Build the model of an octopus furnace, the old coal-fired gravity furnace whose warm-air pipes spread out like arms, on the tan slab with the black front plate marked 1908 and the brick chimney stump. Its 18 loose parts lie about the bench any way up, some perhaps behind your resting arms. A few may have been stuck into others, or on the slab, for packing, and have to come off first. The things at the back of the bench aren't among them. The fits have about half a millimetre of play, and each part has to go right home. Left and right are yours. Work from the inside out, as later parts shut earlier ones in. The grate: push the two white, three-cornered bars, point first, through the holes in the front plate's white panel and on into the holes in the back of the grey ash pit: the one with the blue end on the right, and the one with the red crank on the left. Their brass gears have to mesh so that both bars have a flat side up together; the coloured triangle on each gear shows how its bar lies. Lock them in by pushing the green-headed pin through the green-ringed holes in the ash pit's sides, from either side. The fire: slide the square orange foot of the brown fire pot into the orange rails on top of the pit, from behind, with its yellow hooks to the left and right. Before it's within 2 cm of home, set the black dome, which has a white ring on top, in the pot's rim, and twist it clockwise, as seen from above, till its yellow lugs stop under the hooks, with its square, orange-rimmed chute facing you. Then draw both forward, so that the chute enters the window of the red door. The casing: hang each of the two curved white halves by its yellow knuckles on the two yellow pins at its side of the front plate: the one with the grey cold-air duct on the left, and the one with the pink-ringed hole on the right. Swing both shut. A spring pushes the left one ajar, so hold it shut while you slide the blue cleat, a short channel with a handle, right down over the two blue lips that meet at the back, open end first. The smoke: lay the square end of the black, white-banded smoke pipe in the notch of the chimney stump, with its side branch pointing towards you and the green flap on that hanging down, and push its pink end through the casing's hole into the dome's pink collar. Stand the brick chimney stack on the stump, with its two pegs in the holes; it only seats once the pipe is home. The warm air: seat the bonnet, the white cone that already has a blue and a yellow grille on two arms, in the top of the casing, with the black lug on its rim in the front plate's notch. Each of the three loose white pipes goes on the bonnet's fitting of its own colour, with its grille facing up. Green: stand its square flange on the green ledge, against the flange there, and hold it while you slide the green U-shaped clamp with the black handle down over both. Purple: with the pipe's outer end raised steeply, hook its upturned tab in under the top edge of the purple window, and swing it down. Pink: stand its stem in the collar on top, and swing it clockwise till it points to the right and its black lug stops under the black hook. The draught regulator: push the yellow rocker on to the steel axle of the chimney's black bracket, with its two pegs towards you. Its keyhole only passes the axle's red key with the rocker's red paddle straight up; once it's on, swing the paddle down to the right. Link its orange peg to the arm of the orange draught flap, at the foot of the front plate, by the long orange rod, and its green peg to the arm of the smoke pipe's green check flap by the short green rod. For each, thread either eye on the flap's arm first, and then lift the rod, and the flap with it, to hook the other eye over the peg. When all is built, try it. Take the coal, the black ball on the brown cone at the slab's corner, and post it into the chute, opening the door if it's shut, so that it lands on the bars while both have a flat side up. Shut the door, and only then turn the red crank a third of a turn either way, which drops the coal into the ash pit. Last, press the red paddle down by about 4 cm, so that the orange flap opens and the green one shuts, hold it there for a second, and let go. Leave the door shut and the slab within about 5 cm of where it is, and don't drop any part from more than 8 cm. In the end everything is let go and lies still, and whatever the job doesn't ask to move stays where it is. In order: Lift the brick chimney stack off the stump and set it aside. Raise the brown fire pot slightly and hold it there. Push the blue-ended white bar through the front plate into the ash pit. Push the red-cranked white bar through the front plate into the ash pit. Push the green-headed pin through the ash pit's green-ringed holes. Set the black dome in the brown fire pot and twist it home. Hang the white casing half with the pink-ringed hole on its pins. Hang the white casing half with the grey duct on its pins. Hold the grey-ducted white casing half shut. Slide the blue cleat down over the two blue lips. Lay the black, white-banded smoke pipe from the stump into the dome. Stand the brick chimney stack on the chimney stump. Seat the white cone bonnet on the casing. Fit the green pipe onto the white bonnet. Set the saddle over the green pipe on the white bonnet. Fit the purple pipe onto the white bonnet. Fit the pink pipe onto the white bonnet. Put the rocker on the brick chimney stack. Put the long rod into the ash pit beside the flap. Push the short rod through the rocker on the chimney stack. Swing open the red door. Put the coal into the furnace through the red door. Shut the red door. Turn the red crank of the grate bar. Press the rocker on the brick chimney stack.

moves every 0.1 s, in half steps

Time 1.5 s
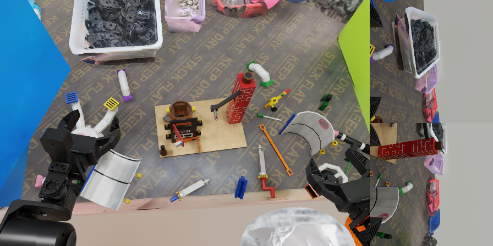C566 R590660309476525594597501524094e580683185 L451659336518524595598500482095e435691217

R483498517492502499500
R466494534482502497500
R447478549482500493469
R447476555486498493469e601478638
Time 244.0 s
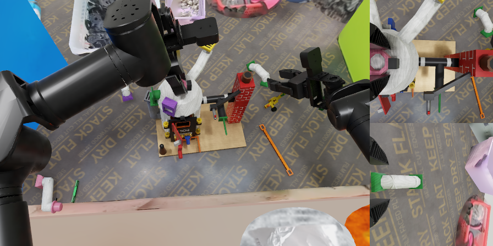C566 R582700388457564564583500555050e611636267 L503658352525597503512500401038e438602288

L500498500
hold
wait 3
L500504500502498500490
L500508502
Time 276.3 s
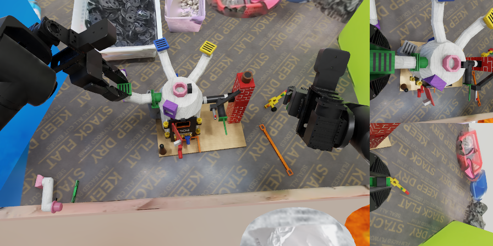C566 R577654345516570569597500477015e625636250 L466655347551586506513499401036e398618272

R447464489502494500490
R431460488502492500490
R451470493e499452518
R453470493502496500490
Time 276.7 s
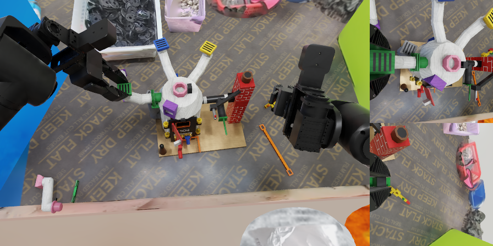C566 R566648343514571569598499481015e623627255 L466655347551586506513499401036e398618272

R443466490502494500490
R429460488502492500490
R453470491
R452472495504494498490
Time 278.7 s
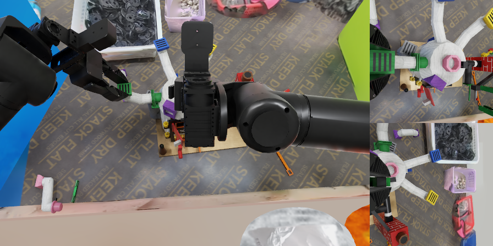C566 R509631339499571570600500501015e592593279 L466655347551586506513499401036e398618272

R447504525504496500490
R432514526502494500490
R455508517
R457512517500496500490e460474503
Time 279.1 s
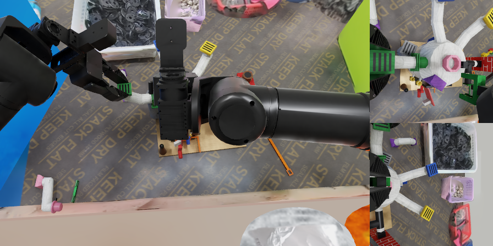C566 R498634344497571570600500505015e583590281 L466655347551586506513499401036e398618272

R445516525500494502490e448472503
R440514528502494500490
R459510523
R471518514
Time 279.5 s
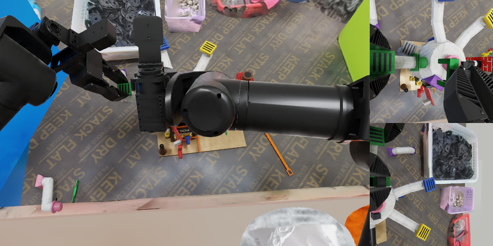C566 R489637348494571570600500508015e575588283 L466655347551586506513499401036e398618272

R479526511500498500490
R478528505e480500503
R482520505e484496501
R486512505
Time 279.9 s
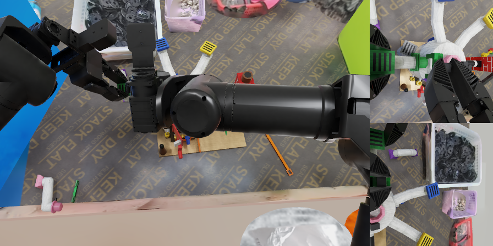C566 R485642350494571570600499509015e571589284 L466655347551586506513499401036e398618272

R490508505
R490508503
R490508503500498502490
R490508503
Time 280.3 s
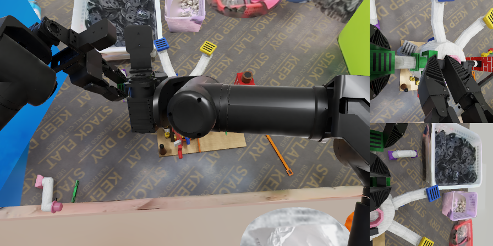C566 R484644350493571570600500510015e569590284 L466655347551586506513499401036e398618272

R492508502
R490508501
R492502501
R496500500
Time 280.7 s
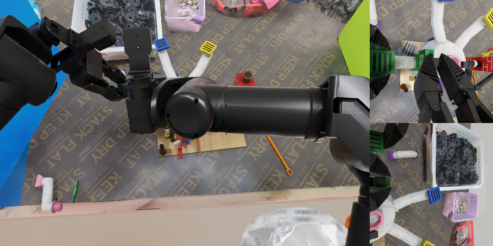C566 R483646351493571570600500510015e568590285 L466655347551586506513499401036e398618272

R498496500
R498496500
R496496500
R496496500
R498498498
R498498498
hold
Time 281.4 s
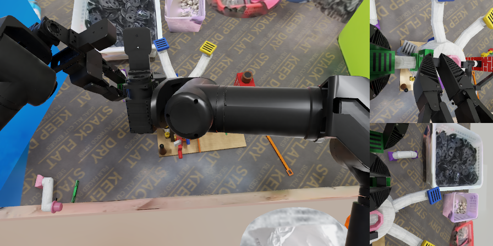C566 R483646351493571570600500510015e568590285 L466655347551586506513499401036e398618272

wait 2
R500504500
R498508500
R500512500500498500490
R500516498
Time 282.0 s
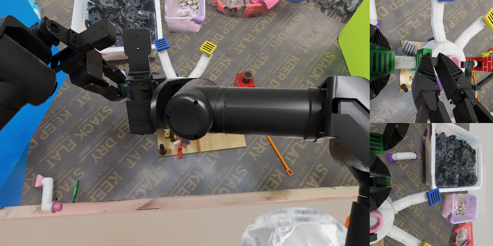C566 R482646351492570571599501510015e568591285 L466655347551586506513499401036e398618272

R502518498
R502516498
R500516500
R500518500
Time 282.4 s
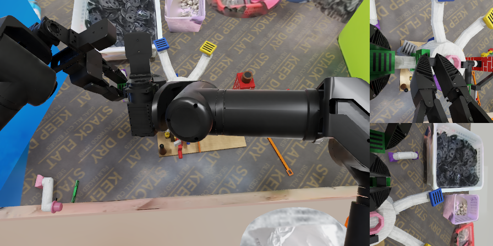C566 R482649351492570571599501511015e568592285 L466655347551586506513499401036e398618272

R502518498
R502516498
R502516498
R502516500
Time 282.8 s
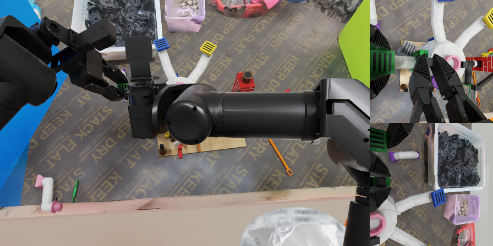C566 R482651351492570571599501511015e568593285 L466655347551586506513499401036e398618272

R502518500
R500522498
R500522498
R500524496
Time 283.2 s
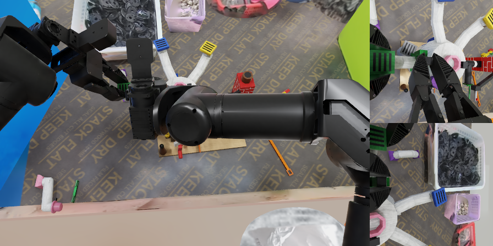C566 R482652351492570571599501510015e568594286 L466655347551586506513499401036e398618272

R500524496
R500528494
R499526492
R499524492e502516504
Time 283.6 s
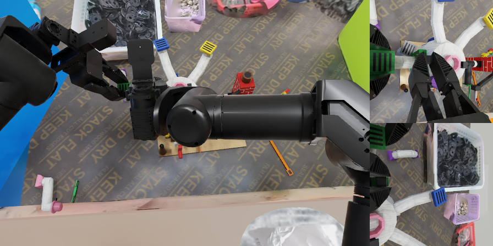C566 R482653352492569572600501510015e568595286 L466655347551586506513499401036e398618272

R499520490e500514504
R499518492
R499516492
R499516492
R499516492
R499516492
R499512492498498498490
R500508494
R500506496500500498490
R498500496
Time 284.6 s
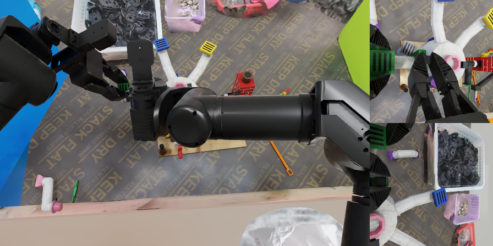C566 R482653352492569572599501510015e569596286 L466655347551586506513499401036e398618272

R498496498
R498494498500500500490
R498494498
R498496498
R500496494504500500490
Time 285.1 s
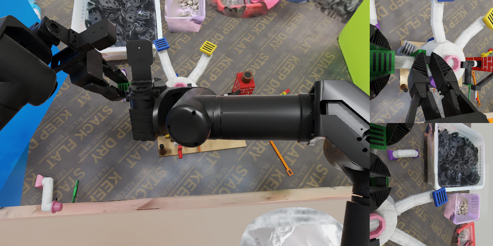C566 R482653352493569572600500510015e568596286 L466655347551586506513499401036e398618272

R499496490506500500490
R500500500500500500490
R500500500500500500490
hold
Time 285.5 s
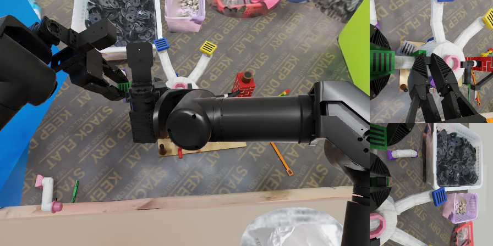C566 R482653351493568573600500510015e569596286 L466655347551586506513499401036e398618272

hold
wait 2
R500496498
R500494498504500500490
R500494498
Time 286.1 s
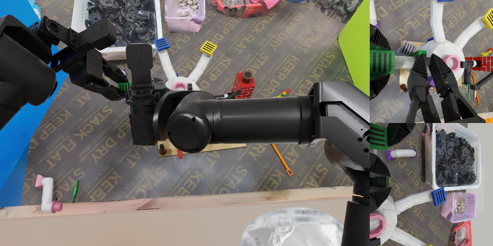C566 R482653351493567574600500509015e569596286 L466655347551586506513499401036e398618272

hold
R500496498504498502490 L502504500
R500496498508498503490 L502504500
R500500498506498502490
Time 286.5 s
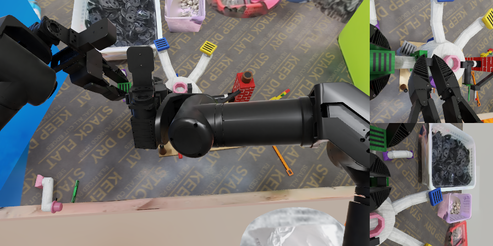C566 R482651351492564577599501510015e570596286 L466655348551586506513499401036e398618272

R500506498
R500510498
R500514500
R500518500
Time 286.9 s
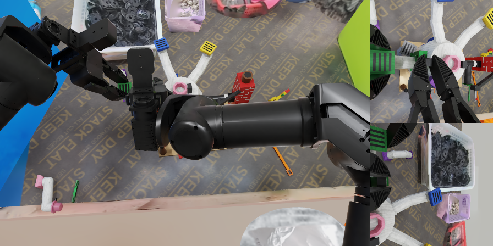C566 R482652351491563577599501510015e570596286 L466655348551586506513499401036e398618272

R500522498
R500500500
R500500500500500500490
hold
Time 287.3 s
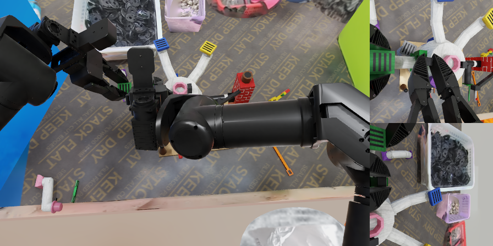C566 R482651351491563577599501510015e570596286 L466655348551586506513499401036e398618272

hold
R500506500
R500506500
R500502498
R502498496502498500490
hold
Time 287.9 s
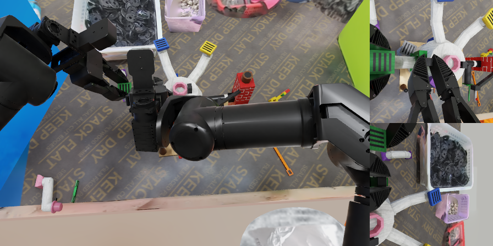C566 R482651351491562578599501511015e570596286 L466655348551586506513499401036e398618272

hold
R500500498
R500500496504498500490
hold
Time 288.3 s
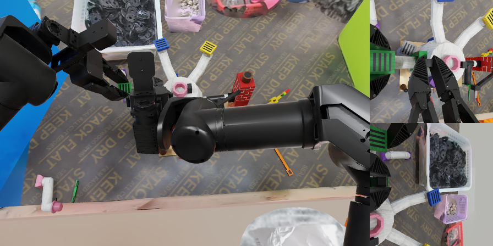C566 R482651351490561579599501511015e570596286 L466655348551586506513499401036e398618272

hold
R502504498
R502510498
R500514498
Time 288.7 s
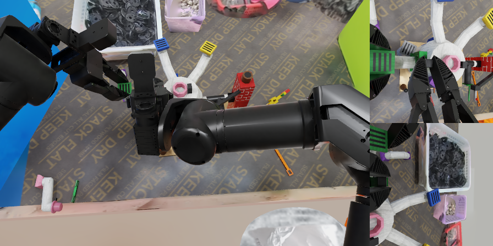C566 R482651350490560579599501512015e571596286 L466655348551586506513499401036e398618272

R500518498
R500518498
R500518498
R500518498
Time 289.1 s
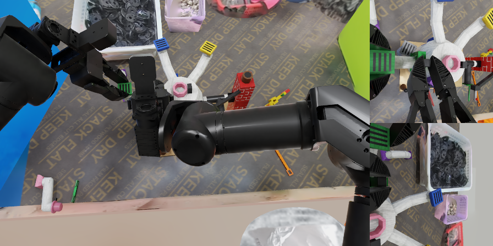C566 R483654351490560579599501512015e570597286 L466655348551586506513499401036e398618272

R500518498
R500518498
R500516496
R500514498
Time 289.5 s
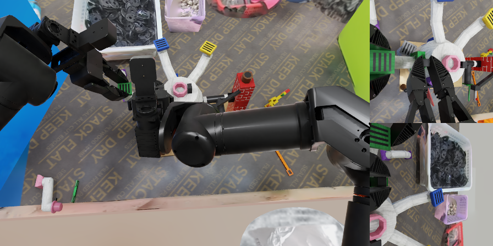C566 R482654351490560580599501511015e570598287 L466655348551586506513499401036e398618272

R500514498
R500514496
R500512496
R500512498
R500512498
R500512498
R500508498
R500504498
R500500498
hold
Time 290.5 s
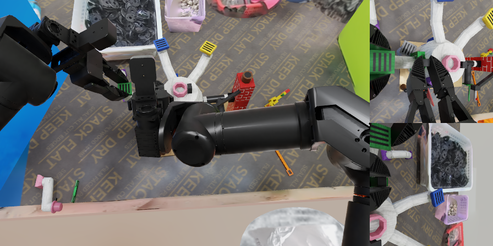C566 R482655351490560579599501512015e570598287 L466655347551586506513499401036e398618272

hold
R500506498
R500510498
R500514498
R500514498
R500512498
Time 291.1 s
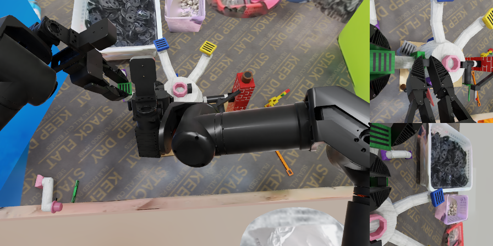C566 R482655351490560580599501512015e570598287 L466655348551586506513499401036e398618272

R500512498
R500512498
R500512498
R500512498
R500512498
R500512498
R500512498
R500508498
R500502500
R500500500
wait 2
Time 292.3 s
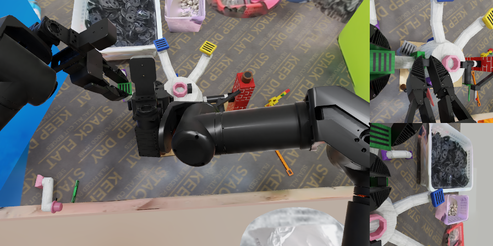C566 R482655351490560579599501512015e570598287 L466655348551586506513499401036e398618272

R500506500
R500510500
R500514500
R500512500
R500512500
R500512498
R500512498
R500512498
R500512498
R500512498
R500512498
R500508498
R500502498
R500500498
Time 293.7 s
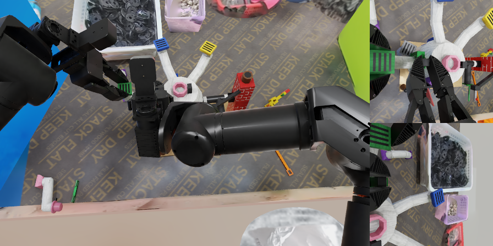C566 R482655351490560579599501512015e570598287 L466655348551586506513499401036e398618272

hold
hold
hold
R500502498502500500490
R500506498
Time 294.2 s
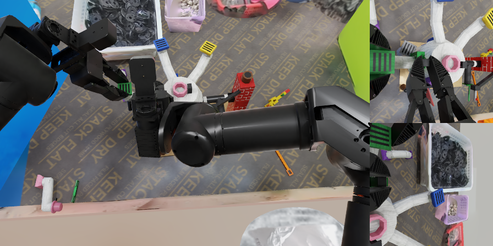C566 R482655351490560580599501512015e570598287 L466655348551586506513499401036e398618272

R500510498
R500512498
R500512498
R500512498
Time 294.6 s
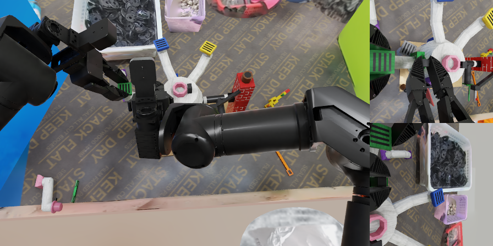C566 R482655350490559580599501511015e570598287 L466655348551586506513499401036e398618272

R500512498
R500510498
R500510498
R500510498
R500510498
R500510498
R500510498 L502502500500500500516
R500510498 L502502500500500500516
R500510498 L500502498500500500515
R500504500 L496502500500500500507
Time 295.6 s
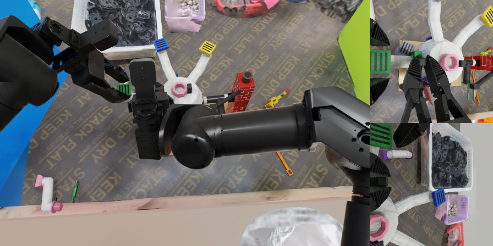C566 R482656350490560580599501512015e570599287 L467655347551586506512499401049e398618272

L494502502
L496500502
hold
hold
L492492501
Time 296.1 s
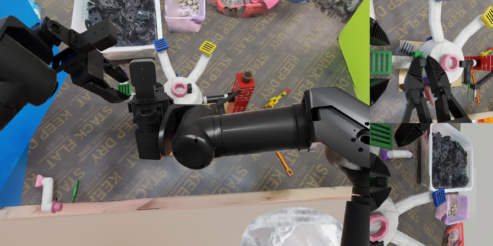C566 R482656350490560580599501512015e570599287 L467655347551586505512499401050e398617272

L488482499
L478464499
L472452498
L480466501
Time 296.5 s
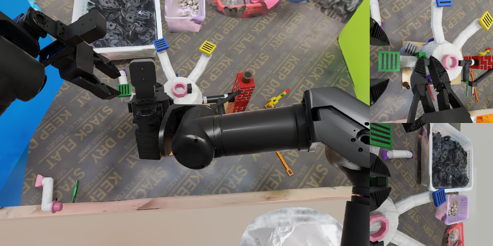C566 R482656350490560580599501512015e570599287 L462649347551586505512499401050e397615271

L494488502
hold
hold
R500506500
R500510500
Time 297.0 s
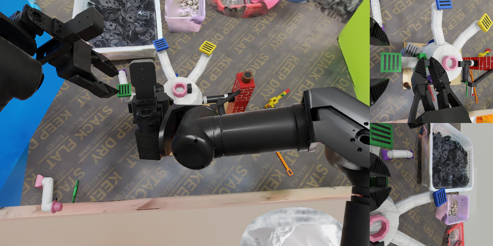C566 R482657350490560580599501512015e570599287 L462648347551586506512499401050e397614270

R500508500
R500508500
R500510500
R500508500
